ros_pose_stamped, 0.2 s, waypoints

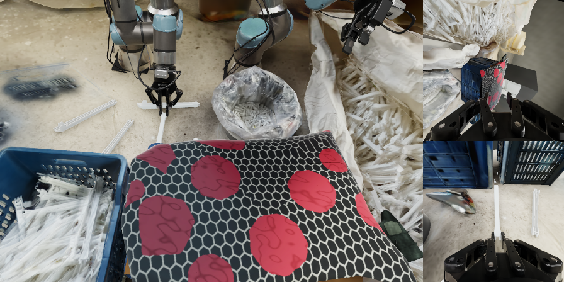R 309 -49 50, 55 3 -83, 6 -100 1, 18. L 318 462 423, 89 -29 -36, 42 22 88, 49. Camera 924 147 842, -55 -1 -84, -11 99 6
right_pose: {position: {x: 0.3089, y: -0.0486, z: 0.0498}, orientation: {x: -0.957, y: -0.031, z: -0.289, w: 0.006}}
right_gripper: {position: 0.0183}
left_pose: {position: {x: 0.3179, y: 0.4618, z: 0.4232}, orientation: {x: 0.572, y: 0.593, z: 0.250, w: 0.508}}
left_gripper: {position: 0.0489}

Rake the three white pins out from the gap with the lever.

right_pose: {position: {x: 0.3089, y: -0.0486, z: 0.0513}, orientation: {x: -0.957, y: -0.031, z: -0.289, w: 0.006}}
right_gripper: {position: 0.0000}
left_pose: {position: {x: 0.3179, y: 0.4617, z: 0.4231}, orientation: {x: 0.572, y: 0.593, z: 0.250, w: 0.508}}
left_gripper: {position: 0.0486}
